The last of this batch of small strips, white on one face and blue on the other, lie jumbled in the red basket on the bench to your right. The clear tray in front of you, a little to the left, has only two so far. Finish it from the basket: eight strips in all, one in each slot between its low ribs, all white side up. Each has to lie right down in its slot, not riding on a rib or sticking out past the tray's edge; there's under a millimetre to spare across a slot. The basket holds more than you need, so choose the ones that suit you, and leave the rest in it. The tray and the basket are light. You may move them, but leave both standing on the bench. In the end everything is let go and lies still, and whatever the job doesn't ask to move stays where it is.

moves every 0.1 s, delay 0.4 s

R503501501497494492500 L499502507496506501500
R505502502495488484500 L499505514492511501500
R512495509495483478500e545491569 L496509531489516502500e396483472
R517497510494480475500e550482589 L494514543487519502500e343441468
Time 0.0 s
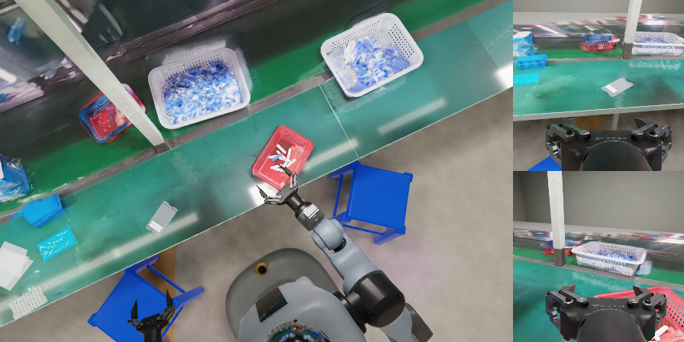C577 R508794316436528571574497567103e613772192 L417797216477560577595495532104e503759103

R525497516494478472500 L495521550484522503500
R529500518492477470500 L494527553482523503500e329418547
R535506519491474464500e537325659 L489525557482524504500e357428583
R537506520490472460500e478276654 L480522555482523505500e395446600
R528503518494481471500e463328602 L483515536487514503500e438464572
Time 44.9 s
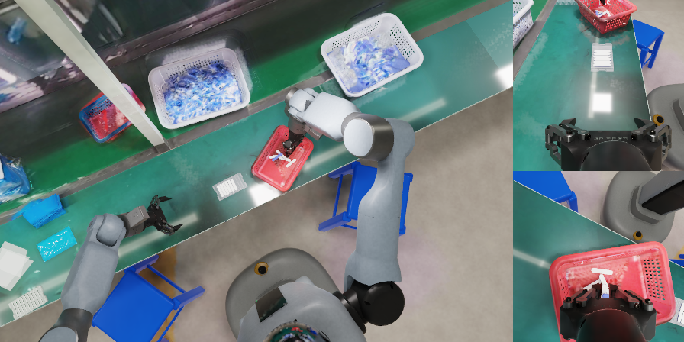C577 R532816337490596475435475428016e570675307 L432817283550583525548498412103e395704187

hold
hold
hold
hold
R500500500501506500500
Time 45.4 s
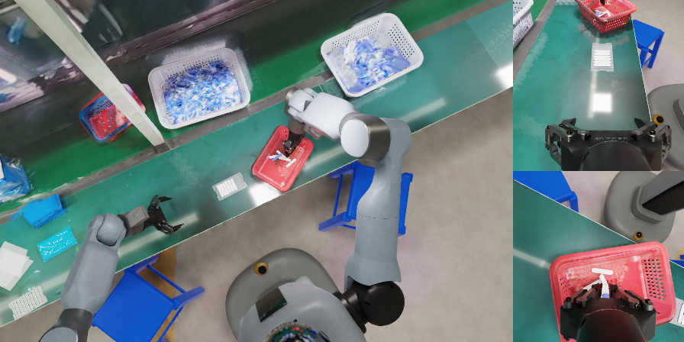C577 R532816337491597475435476428016e568674307 L432817283550583525548498412103e395704187

R500501501503512499500
R502502503505525497500e491484493
R504503504507535496500e486480491
R507503503507540492500
R505502500506542492500
R505502500505540491500
R505502499504537490500
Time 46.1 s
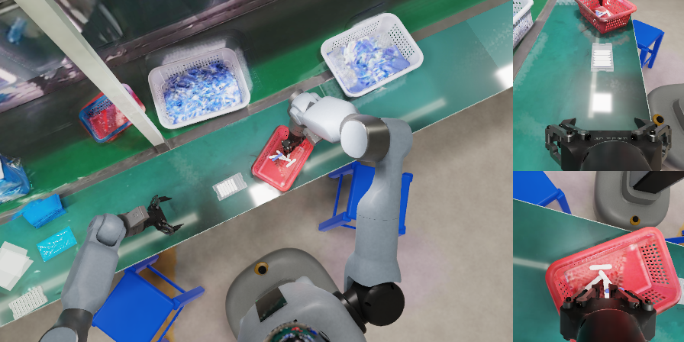C577 R531817340487598487414482453016e565670305 L432817283550583525548498412103e395704187

R503501499502526493500
R501501499500517495500e498501500
R501500500500508498500e503502501
R497500499
hold
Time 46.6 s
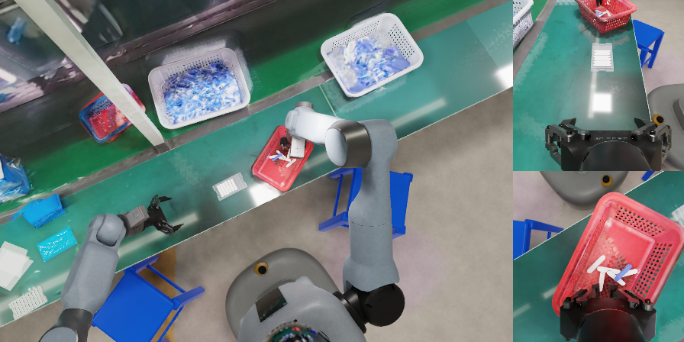C577 R533818342497600501401497514016e557665301 L432817283550583525548498412103e395704187

hold
hold
hold
hold
hold
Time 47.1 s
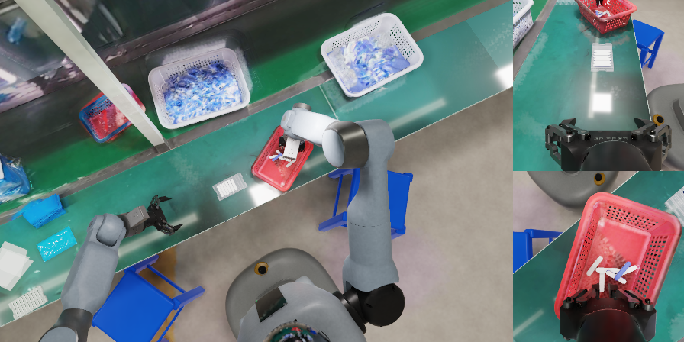C577 R533819341500600502403500524016e555665301 L432817283550583525548498412103e395704187

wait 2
R501507500
R501514500501500499500
R502516500
R499514499
R498510501
R498508500
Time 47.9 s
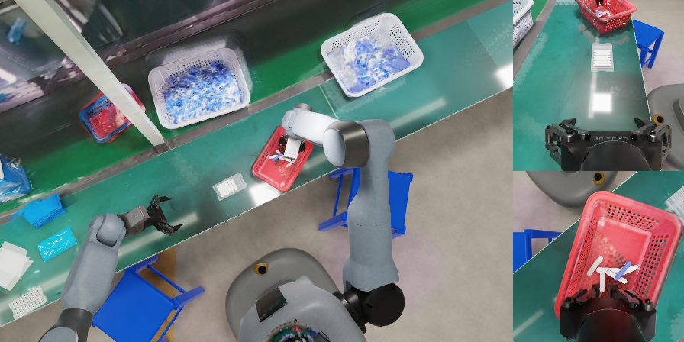C577 R534820341500600502403500525016e556665302 L432817283550583525548498412103e395704187

R498504500
R498501500
R498500500
R498500500
R498500500
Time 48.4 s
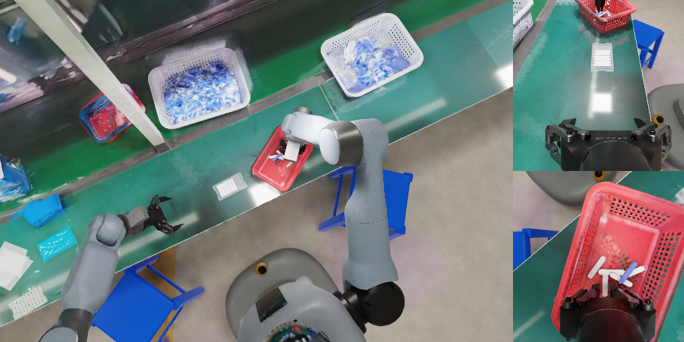C577 R535825341501600502403500525016e554670304 L432817283550583525548498412103e395704187

R498500500
R498500500
hold
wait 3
R500500499500500500490
R500500499500500500490
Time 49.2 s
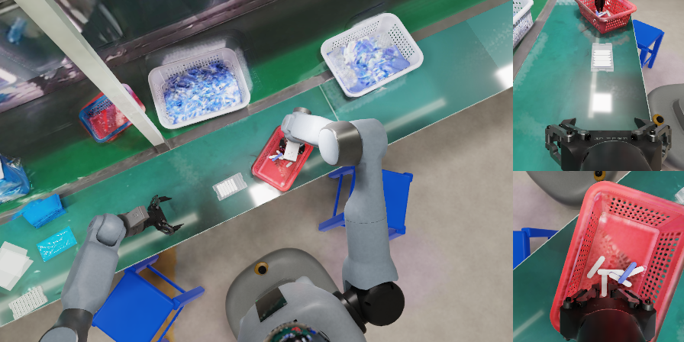C577 R534826341501600503403500525016e554670304 L432817283550583525548498412103e395704187

R500500500500500500494
hold
hold
hold
hold
hold
